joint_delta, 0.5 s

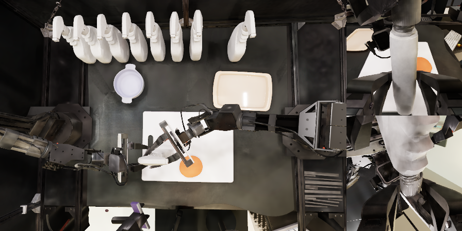R joints -6 20 21 134 59 36, -89 93 239, -56 82 10, -82 -56 4, 29. L joints -30 -13 61 124 34 -142, -86 108 138, 1 -92 -40, -100 -1 -1, 35. Camera 2 -16 856, 7 7 -100, 1 -100 -7

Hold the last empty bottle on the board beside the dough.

R497519511512519475471 L500500501500498500465
